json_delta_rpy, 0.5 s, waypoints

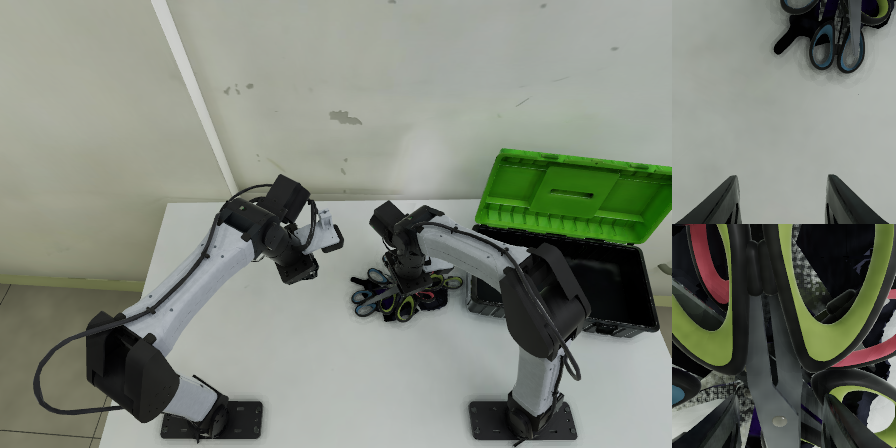R 275 -94 50, -2 0 -100, -93 -37 2, 41. L 265 113 175, 14 -32 -94, -92 -40 0, 42. Camera -98 35 918, 53 3 -85, 1 -100 -3

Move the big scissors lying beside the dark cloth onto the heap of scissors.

{"right": {"position": {"x": 3.8, "y": -40.5, "z": 108.9}, "rotation": {"roll": 0.7, "pitch": -0.8, "yaw": 8.4}, "grip": 0.43}, "left": {"position": {"x": 0.1, "y": -0.1, "z": 0.0}, "rotation": {"roll": -0.1, "pitch": -0.1, "yaw": 0.0}}}
